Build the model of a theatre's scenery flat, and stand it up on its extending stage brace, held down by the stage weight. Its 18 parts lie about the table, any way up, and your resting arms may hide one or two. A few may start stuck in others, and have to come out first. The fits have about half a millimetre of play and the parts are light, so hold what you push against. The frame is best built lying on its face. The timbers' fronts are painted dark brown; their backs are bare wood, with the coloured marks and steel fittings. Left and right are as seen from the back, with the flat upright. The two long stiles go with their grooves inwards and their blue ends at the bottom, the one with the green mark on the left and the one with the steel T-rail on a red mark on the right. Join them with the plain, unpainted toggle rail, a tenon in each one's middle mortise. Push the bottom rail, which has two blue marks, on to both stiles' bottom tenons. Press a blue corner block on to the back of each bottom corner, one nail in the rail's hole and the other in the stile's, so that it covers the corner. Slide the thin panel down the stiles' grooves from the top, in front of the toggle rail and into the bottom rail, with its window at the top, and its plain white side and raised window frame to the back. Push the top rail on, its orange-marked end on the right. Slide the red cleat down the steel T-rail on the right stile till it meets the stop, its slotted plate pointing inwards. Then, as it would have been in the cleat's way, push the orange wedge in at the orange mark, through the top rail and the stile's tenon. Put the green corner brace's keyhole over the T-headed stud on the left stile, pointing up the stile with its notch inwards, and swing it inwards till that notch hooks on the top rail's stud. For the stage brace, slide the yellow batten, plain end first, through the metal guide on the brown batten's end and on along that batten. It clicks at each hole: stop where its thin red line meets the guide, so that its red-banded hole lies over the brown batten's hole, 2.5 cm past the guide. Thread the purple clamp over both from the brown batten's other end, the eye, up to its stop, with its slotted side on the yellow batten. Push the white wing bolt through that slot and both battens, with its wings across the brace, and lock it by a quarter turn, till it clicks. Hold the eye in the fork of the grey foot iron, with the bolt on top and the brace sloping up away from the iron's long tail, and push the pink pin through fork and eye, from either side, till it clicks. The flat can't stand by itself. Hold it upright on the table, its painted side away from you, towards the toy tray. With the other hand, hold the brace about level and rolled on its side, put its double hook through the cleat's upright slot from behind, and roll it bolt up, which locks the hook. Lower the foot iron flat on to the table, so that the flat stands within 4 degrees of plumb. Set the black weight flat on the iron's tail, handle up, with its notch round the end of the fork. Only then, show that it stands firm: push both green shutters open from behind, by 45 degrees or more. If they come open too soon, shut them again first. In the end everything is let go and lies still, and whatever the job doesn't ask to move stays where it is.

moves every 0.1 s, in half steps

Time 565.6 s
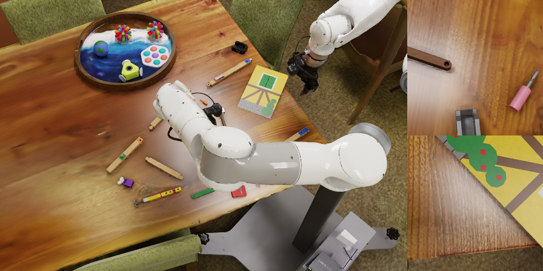C560 R582773462486599510462486591081e658661478 L510777410544588516552490415082e510673336

L491502495498492502461
L479504489493482505461
L475504487491478505474
L477504487493480505493
L475506487493480505500
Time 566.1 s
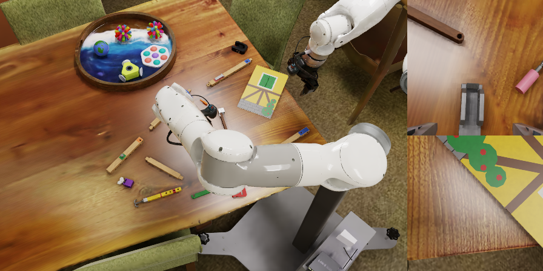C560 R582773462486599510462486591081e658661478 L505778408537591517565487425043e510673334

L476504485493480505500
L475504487493478505500
L477504487493478505500
L477504487495480505500
L477504487495480505500
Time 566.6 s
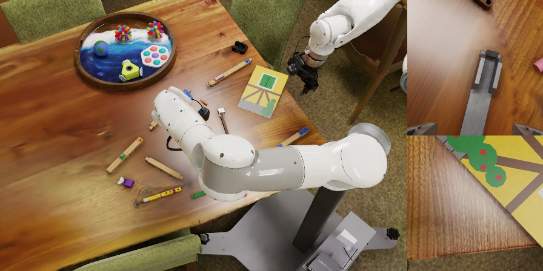C560 R582773462486599510462486591081e658661478 L499779405530594518577487438043e511672331

L476506485495478505500
L477504487495478505500
L477504487495478505500
L477504487495478505500
L476504485495478505500
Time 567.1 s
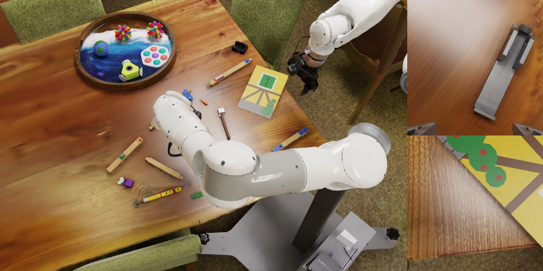C560 R582773462486599510462486591081e658661478 L492781401520596518590489458043e511672327

L475504487497478506500
L477504487498478504500
L477506487498478504500
L475504487497478506500
L477504487497478506500
